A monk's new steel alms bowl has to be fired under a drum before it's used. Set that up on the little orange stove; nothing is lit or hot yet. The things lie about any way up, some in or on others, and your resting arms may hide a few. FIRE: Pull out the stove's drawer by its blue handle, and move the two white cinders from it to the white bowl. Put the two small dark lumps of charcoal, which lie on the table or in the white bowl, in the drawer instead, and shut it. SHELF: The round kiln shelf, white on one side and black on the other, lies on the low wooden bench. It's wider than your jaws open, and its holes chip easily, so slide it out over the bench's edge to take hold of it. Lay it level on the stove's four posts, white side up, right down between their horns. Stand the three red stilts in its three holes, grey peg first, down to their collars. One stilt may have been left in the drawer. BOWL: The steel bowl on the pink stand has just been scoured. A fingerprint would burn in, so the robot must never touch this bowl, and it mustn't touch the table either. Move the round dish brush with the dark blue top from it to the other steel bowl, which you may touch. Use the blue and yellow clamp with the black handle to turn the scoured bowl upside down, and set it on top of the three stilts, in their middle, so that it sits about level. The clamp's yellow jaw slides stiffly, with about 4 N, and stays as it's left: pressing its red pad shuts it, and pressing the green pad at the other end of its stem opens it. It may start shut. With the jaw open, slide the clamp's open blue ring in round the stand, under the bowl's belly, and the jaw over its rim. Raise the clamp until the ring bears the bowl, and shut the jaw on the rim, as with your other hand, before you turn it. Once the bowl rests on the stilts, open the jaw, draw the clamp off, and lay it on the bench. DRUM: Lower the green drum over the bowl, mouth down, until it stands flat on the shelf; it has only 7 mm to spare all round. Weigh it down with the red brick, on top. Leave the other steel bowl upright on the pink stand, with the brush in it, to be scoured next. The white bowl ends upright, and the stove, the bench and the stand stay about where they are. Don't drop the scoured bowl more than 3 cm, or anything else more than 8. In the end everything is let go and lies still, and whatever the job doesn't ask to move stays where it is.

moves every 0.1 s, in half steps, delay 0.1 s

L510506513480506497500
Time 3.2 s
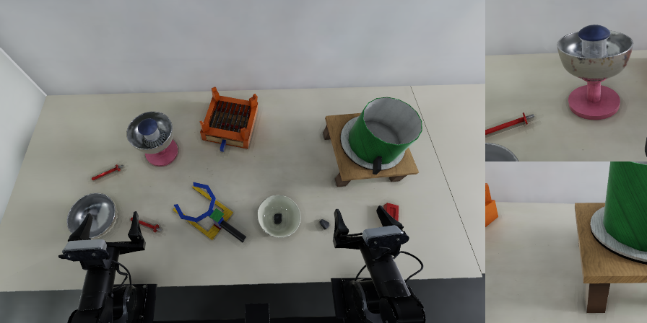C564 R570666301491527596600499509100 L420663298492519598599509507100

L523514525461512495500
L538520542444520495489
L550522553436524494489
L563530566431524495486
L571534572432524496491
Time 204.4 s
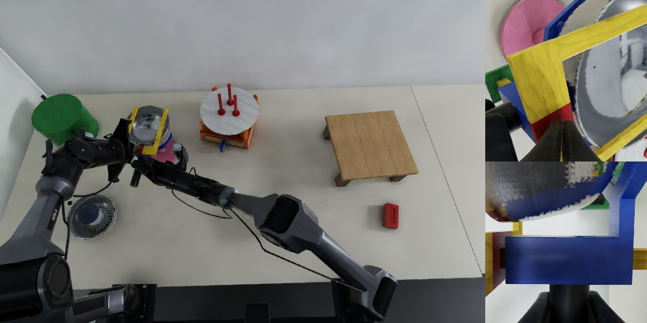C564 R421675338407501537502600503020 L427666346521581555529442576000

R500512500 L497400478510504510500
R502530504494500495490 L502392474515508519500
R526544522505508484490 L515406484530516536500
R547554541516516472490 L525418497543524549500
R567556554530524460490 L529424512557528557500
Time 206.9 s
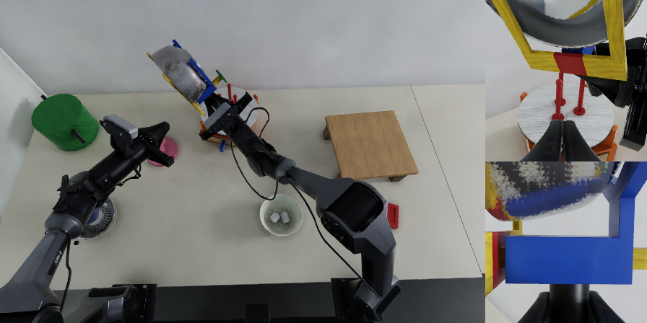C564 R477644375440493580574457552020 L453638347554522581583499445000

R585568553509528439490 L501468496510502497500
R587568551508528438490 L501480496506500499500
R588568553506526439490 L501490498
R587568554504526440490 L500496500
R585568553501528440490
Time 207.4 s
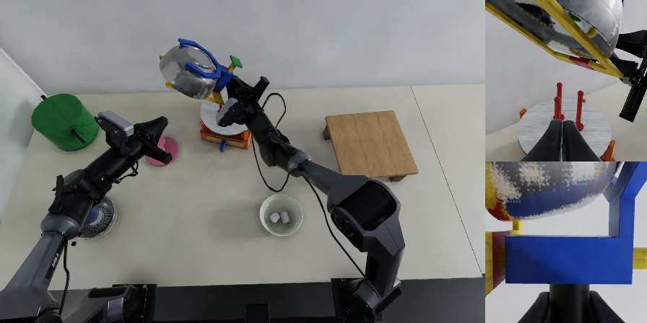C564 R495638385454491589553417518020 L454633346555517582583500444000

R583564553501528440490
R583558553500528442490 L496502502
R583554553498526443490 L496502502
R583552553497526445490
R572558548493522454490
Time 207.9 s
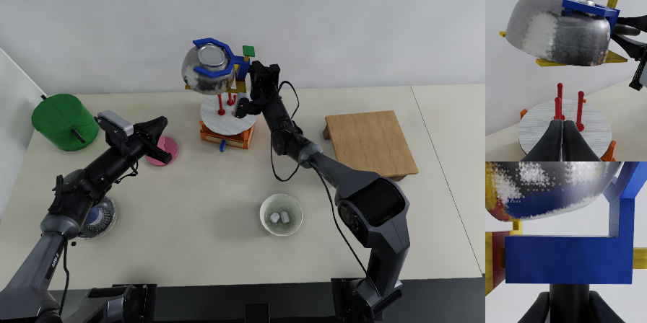C564 R511633393469489594513401493020 L453633347555517582583500444000

R558562542488518463490
R535572530482510481490
R517580521476504495490
R508586516472500504490
R506586515472500506490
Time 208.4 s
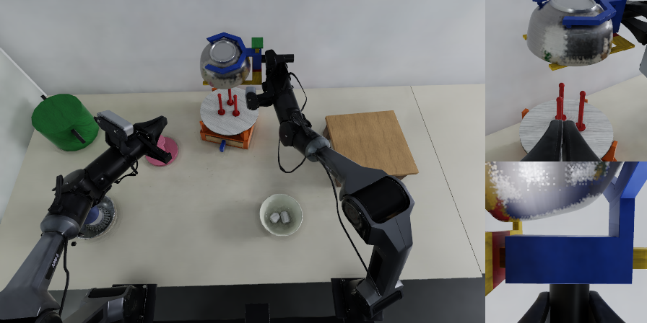C564 R518630397475488596494401486020 L453633347554517582583500445000

R505586514472498506490
R505586514474498508490
R503578512475498506490
R504560508482500504490
R502536504489500501490
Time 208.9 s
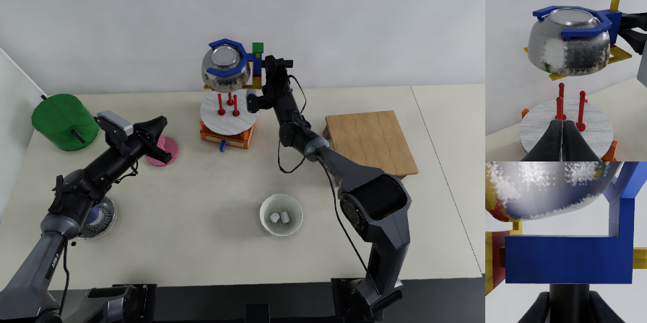C564 R518639398475497597496400496020 L453633347554517582583500445000

R502512501
hold
R503494500
R501494498
R501494498
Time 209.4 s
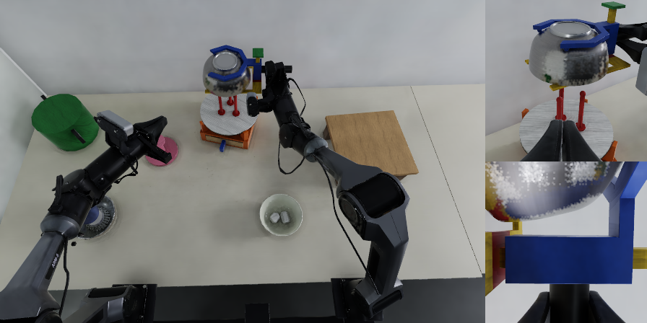C564 R518641398475499597497400499020 L453633347554517582583500445000

R501494498
R501494498
R500494500
R500494500
R500494500
R500494500
R497512498 L526502502495500491500
R492528497500498500490 L550504503489502484500
R491548495 L587508514476500472500
R488564499 L609514526467496464500
R486576499 L623518544456490461500
R486580499 L625520554452486461500
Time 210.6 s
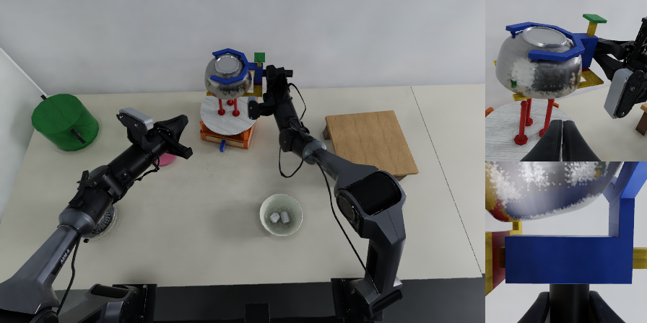C564 R519646398477498597498400497020 L468633348557519580582482446000

R487578497 L623522567450480459500
R487574497 L621524573448476460500
R487568497 L613526582446470459500
R487562497 L607526587445466457500
R487548497 L594526590444464455500
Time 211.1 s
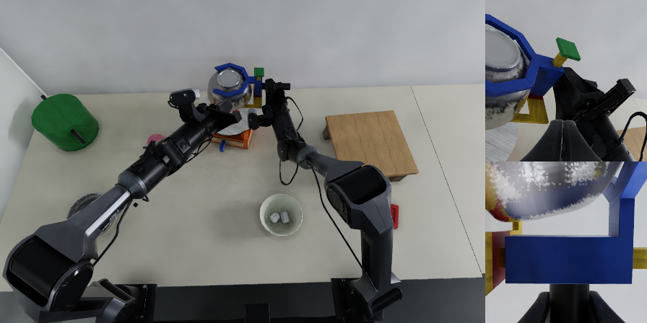C564 R519661398477499597497400498020 L496637365549533581578441477000

R487538497 L585528593445464453500
R488526496 L565526593447464451500
R488518496 L553526591447464447500
R488514496 L534522587450468447500
R488514496 L520520586451470445500
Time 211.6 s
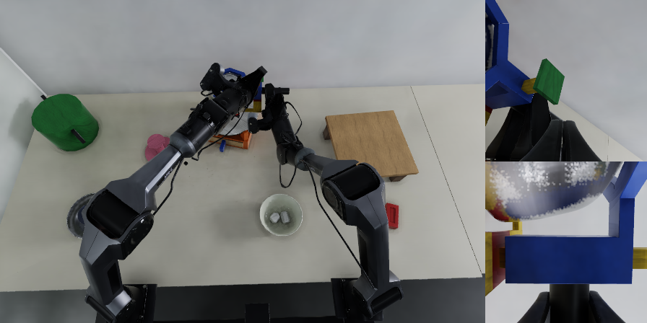C564 R519664399477498597498400498020 L509641382542545579555419518000

R486514495 L504518571460476454500
R486514495 L490516558468482463500
R490514497 L491512531481490478500
R492510497 L496506515493496490500
R496506499 L499504504
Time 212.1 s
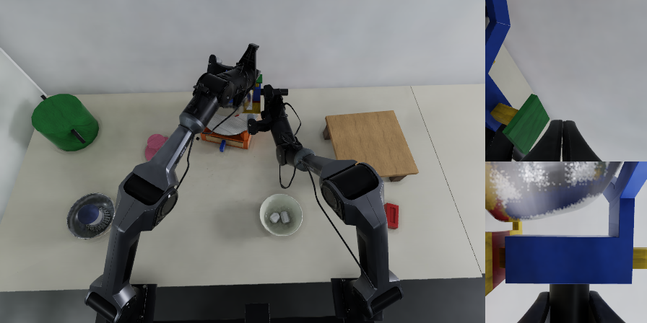C564 R518665398476499597497400498020 L510644394543552574527415544000

L501500506
L502500504
L502498504
L502498504
L501498506
L499498504
hold
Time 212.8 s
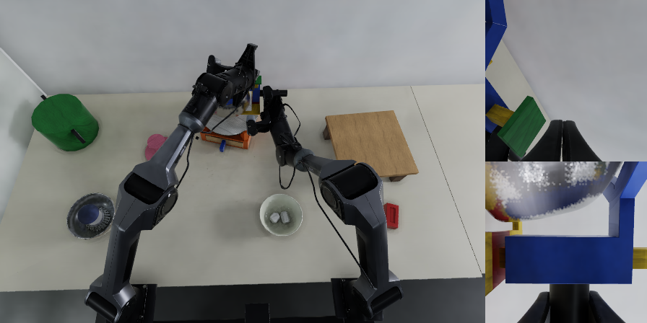C564 R518666398475500597497400499020 L510644395543552574526415545000

hold
hold
hold
hold
R500502500
R500506500
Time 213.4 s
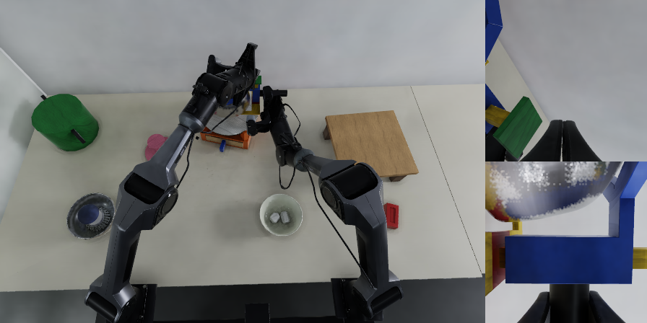C564 R518666398475500597497400499020 L510644395544551574526414544000

R500508500 L501516498
R500510500 L501532498
R500510500 L504536498
R500510500 L507528498
R498508499 L507516498
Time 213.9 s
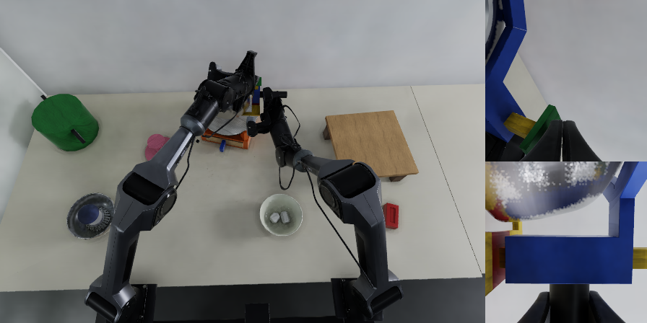C564 R518668398476500597497400499020 L510651395543553573526415546000

L505512496
L505520496
L505528496
L505534496
L504542495495502504500
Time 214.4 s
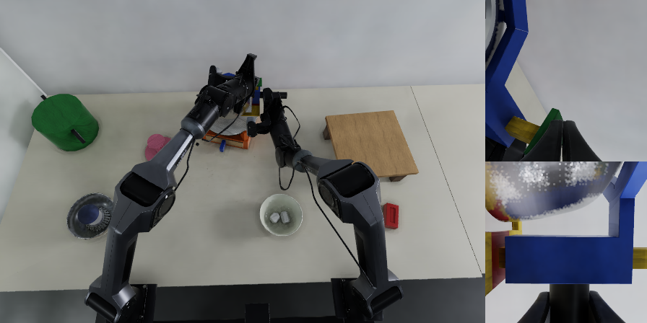C564 R518668398476499597499400499020 L510652396544549576524413542000

L504550495492502504500
L502556494492502504500
L502562494491500505500
L502566494491500505500
L502558494488500506500
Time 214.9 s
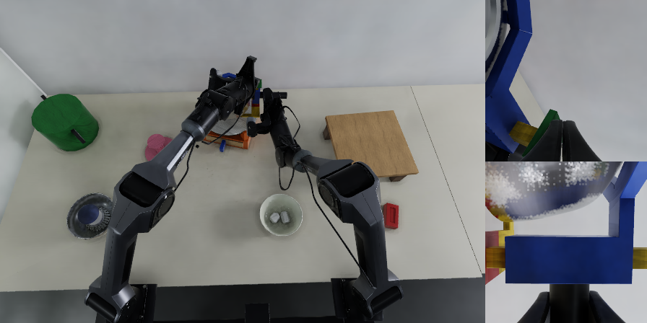C564 R518668398476499597499400499020 L510654396544546577523411540000

L502554491488502506500
L502550491490502507500
L500550493490502507500
L500548493488500506500
L502546491488500506500
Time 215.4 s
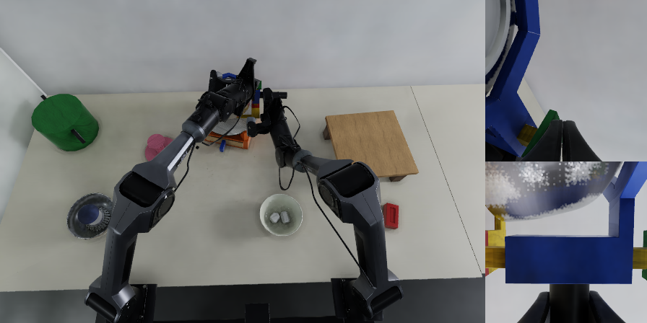C564 R518668398476499597498400499020 L510655396544546577524411540000

L500544493488500506500
L502540494491500505500
L502534494492502504500
L502520494495500504500
L502512494
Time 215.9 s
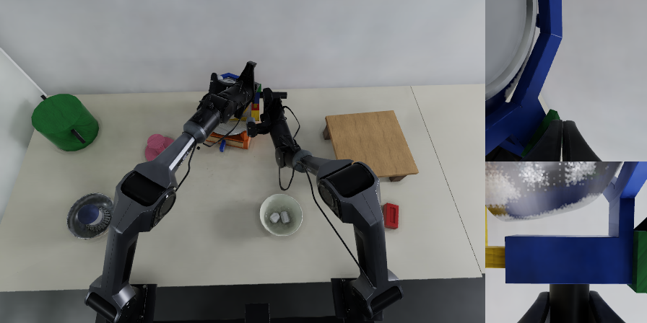C564 R518668398476499597498400498020 L510658396544548576524412542000

L501510496
L502510494
L501510496
L501510496
L501508496
L502508497
L502508497
L502508497
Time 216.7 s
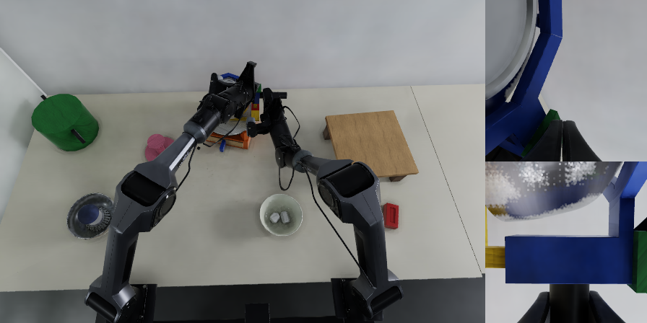C564 R518668398476499597498400498020 L510658396543549576524413542000

L502506497
L502506497
L502506497
L502506497
L502506497
L502506497
L502506497
L502486497
L501464496
R502490501 L499440494499502502500
R503480500 L498416496504502501500
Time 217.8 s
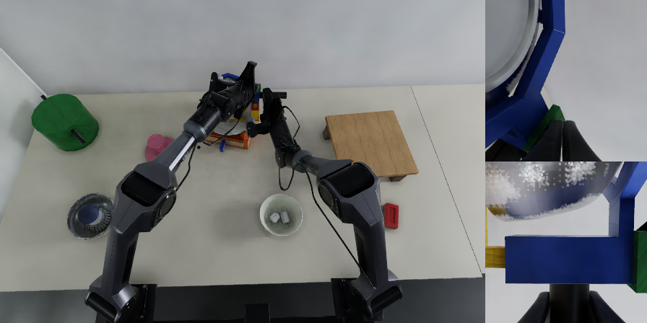C564 R518668398475499597497400498020 L510658394543553574527415546000

R503476500 L481406485518510519500
R504470501 L464398472532518534500
R504474501498500509490 L450394464543526549500
R506480502500500510490 L442388463548530552500
R506490502499502512490 L442378468554532551500
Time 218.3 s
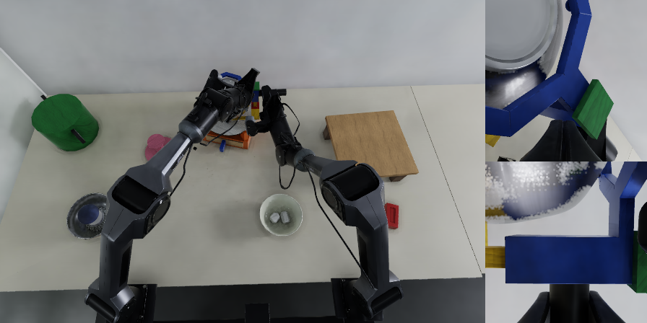C564 R517664397474500597493400498020 L504658385535565567554427542000

R505498504497502510490 L444372467557532551500
R505500504497502510490 L447378467558534550500
R508500503497502510490 L452382468558534550500
R508498503497502510490 L453390469559536548500
R505498504500502507490 L456394469559538548500
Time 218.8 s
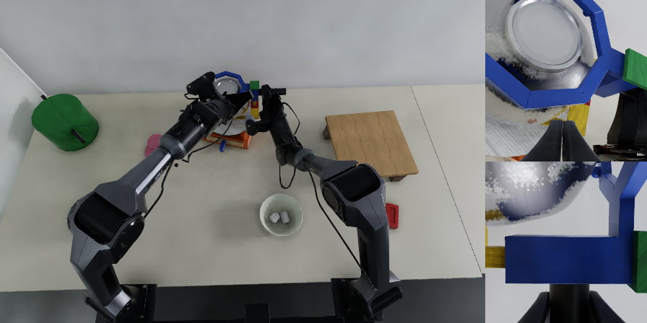C564 R517664397474500596495400498020 L490654373523567571589457513000

R503498502 L460402470557540547500
R503498502 L464408468556540545500
L475414476549536535500
L488418483545530524500
L505416496536524505500
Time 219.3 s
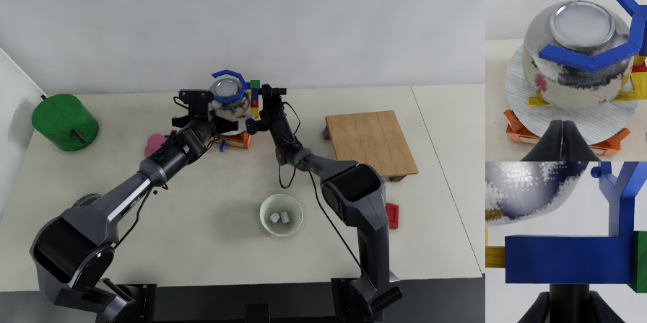C564 R517663398474499597497400499020 L477654364513561578599498485000

L519416505529518492500
L525414510523514483500
L524414511522512481500
L524416511523510480500
L524416511521510479500
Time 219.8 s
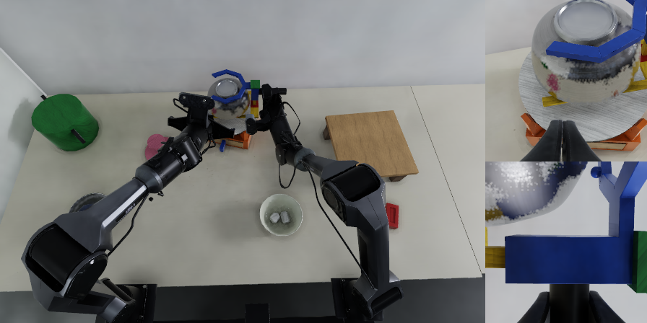C564 R517663398474499597497400498020 L476653362513558580598506479000

L523426510519508482500
L518448509514508488500
L512472504509506492500
L505490504
hold
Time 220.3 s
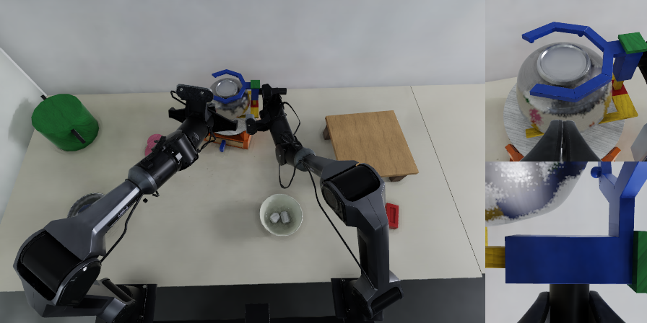C564 R517663398474499597497400498020 L480643364522549584597500475000

hold
L498504499
L498504499
L498504499
L500504500
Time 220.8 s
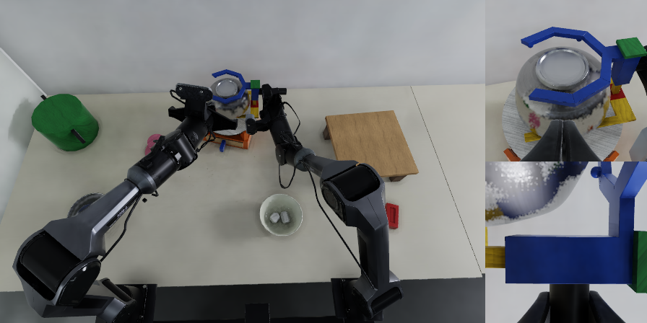C564 R517663398474499597497400498020 L479643364522549584597500475000

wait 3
R509500502497500500490
R518500503
R523498503498500503490
R527498501
R534498496
R538496494500496500490
R543496493
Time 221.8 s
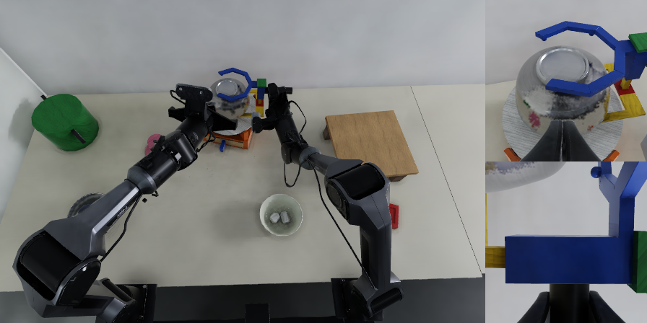C564 R523664399475500597499400499020 L479643364522549584597500475000

R545496494
R548496494
R548496494
R548496494
R546496493
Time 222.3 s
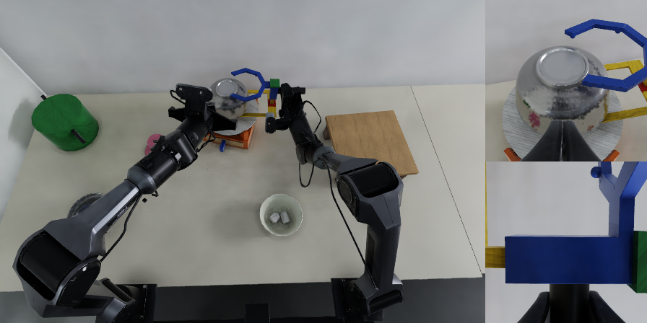C564 R534664399475499597499400499020 L479643364522549584597500475000

R546496493
R546496493
R546496493
R546498493
R548502494496498499490
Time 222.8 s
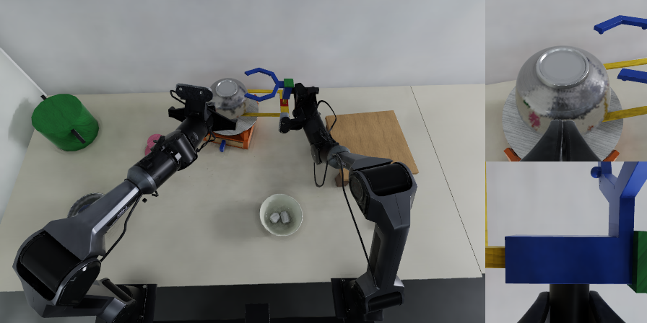C564 R544664399475499597499400499020 L479643364522549584597500475000

R549508495493498500490
R554502486486504505490
R555498477480512510490
R562500459465522523490
R569502447452530536490
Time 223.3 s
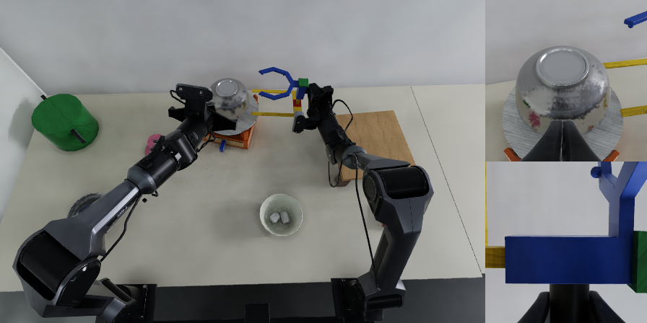C564 R554662396480505598504400506020 L479643364522549584597500475000

R579510437445536549490
R583516435443540554490
R582524432446540557490
R580530428448540561490
R576532427452540562490
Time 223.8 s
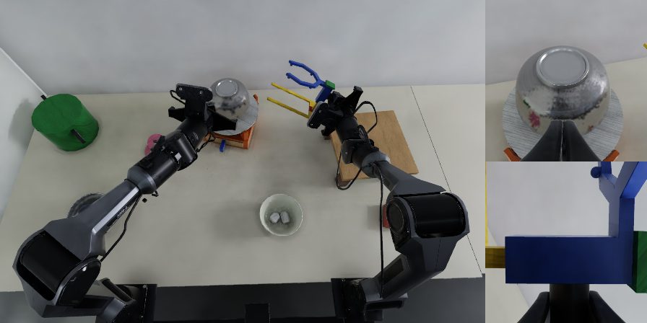C564 R570662384499534594542415532020 L479643364522549584597500475000

R573534428454542563490
R568536428457542563490
R565536429458542564490
R560534432460542565490
R557530436462542566490
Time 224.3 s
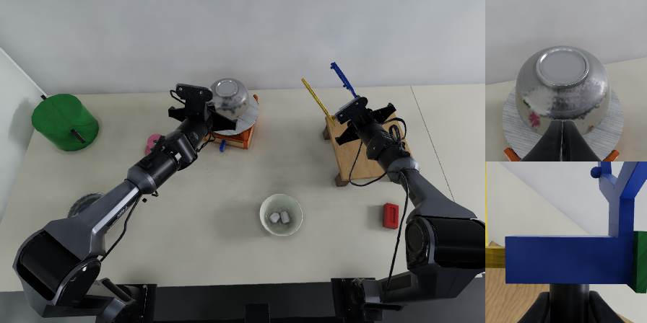C564 R584667372506558582579447532020 L479643364522549584597500475000

R552528439466540567490
R548530441467540566490
R543530445469540567490
R539530446469538570490
R531544450470534565490
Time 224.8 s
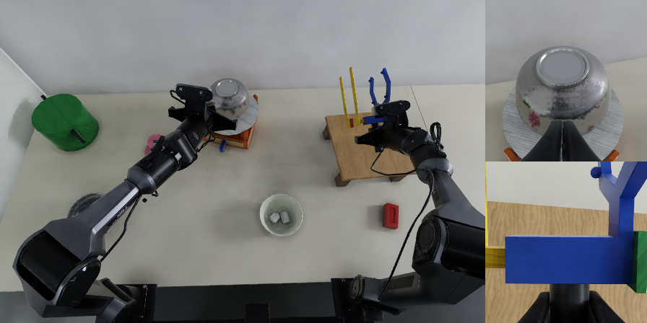C564 R596671361500575567599492509020 L479643364522549584597500475000

R521558456474528560490
R506562469481516541490
R495560481489506524490
R485550486493498510490
R484544488494494505490
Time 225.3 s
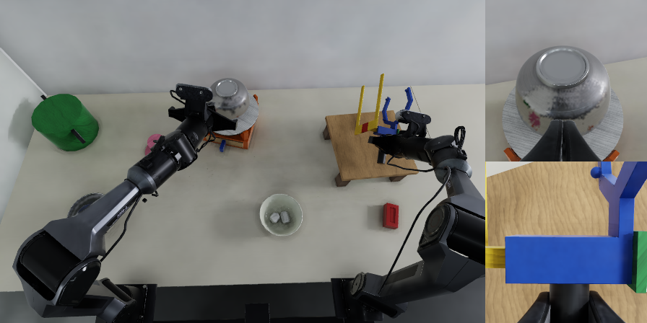C564 R601680355489580559597521490020 L479643364522549584597500475000

R489530491495496504490
R489520491498496503490
R487514490498496503520
R487512490496494502520
R487512490495494504515
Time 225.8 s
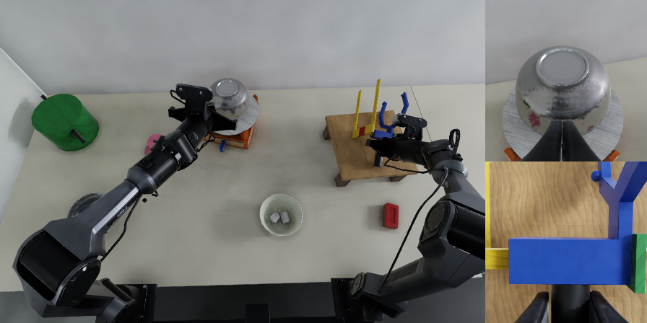C564 R601683355488580559597522490037 L479643364522549584597500475000

R487512487495494504500
R487512487495494504500
R489510489495496504500
R490508493
R494506495
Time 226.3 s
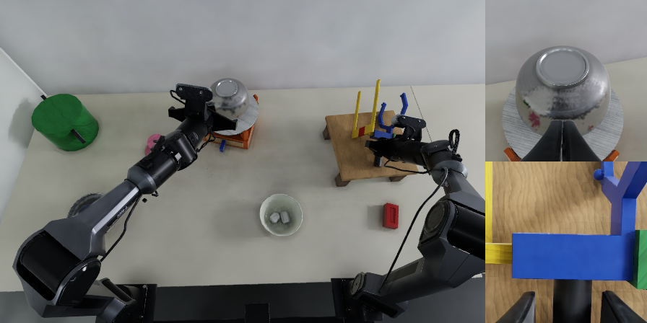C564 R601684355487580558597522491038 L479643364522549584597500475000

R497506498
R498504499
hold
hold
hold
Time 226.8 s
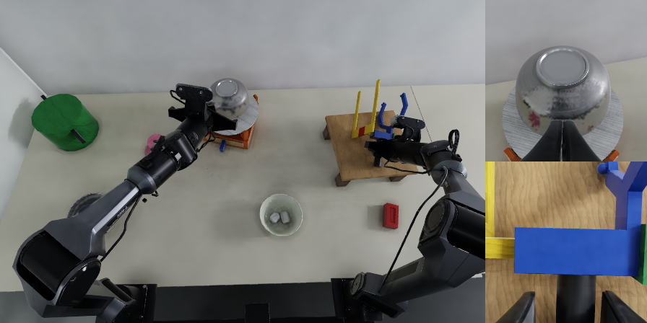C564 R600684354487581557597522491038 L479643364522549584597500475000

hold
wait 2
R502486491 L476508502496492499514
R505472481 L450516502496486499506
R507452468 L412532503491476498505
R513436460 L385540502490468497500
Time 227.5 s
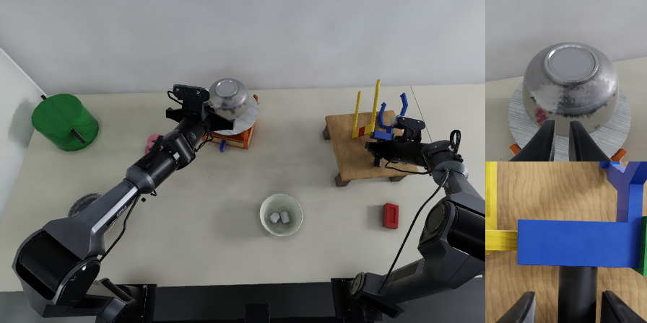C564 R600682352486581557597523492038 L474646365517552584598499480006

R511442463 L368540502488464496507
R510454470 L363538501488464496506
R508470483 L362538499490462497508
R506480492 L363540498489462494506
R507486498 L363542498489462494508
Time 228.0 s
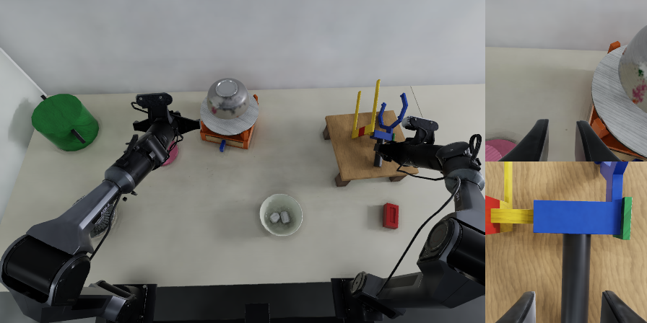C564 R601675346485582556597524492038 L446656365497559581600497506018

R507486500 L360540498490462497505
R507488500 L364540499489464494508
R507488500 L366546500489464494506
R506488502 L367550499488464493508
R503492502 L370552498486464495505
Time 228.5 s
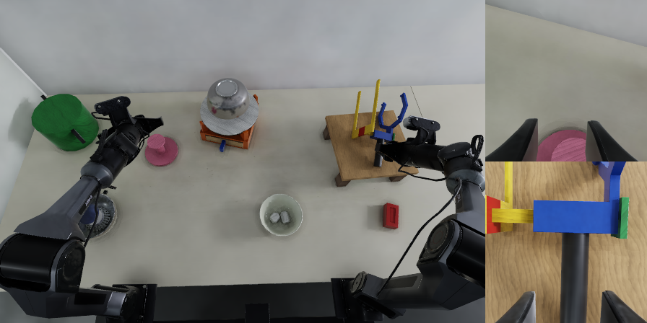C564 R601674346485581556597523491038 L420663365479564574595496531029

R502496501 L369550500488466496500
R502496501 L369546503489466494500
L366542503489464494500
L366540503489464494500
L373540501490466497500
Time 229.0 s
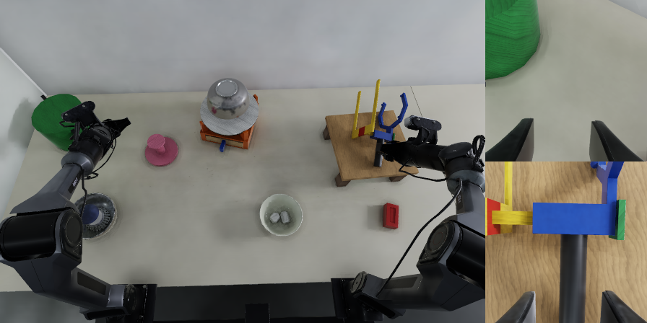C564 R601674346486581557597523491038 L393674365464571561584496554032

L378540497488466499500
L405530495491474498500
L428522495492478497500
L461510495495488496500
L482502497497494498500
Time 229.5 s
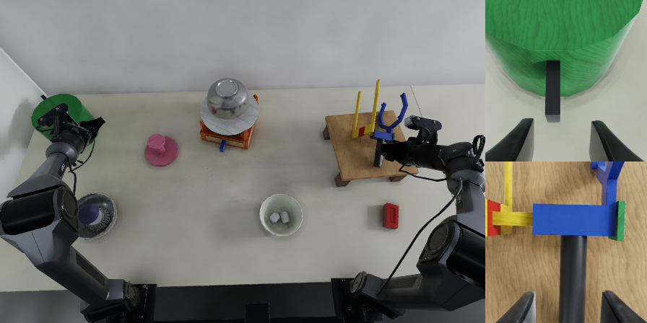C564 R602673346486581557597523491038 L372681365455575549572499569032

L494498498
hold
hold
L498500496
hold
